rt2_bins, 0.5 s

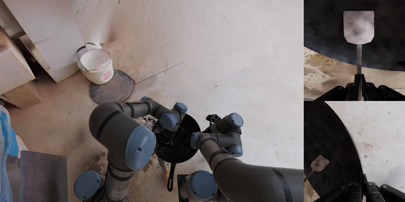R 275 -321 134, 6 32 -95, -17 -93 -33, 7. L 239 -75 96, -45 37 -81, -64 -77 0, 8. Camera -116 -47 1144, 56 2 -83, 0 -100 -2

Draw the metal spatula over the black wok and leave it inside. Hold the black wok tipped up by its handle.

0 128 128 128 128 128 128 255 136 122 127 127 127 128 254
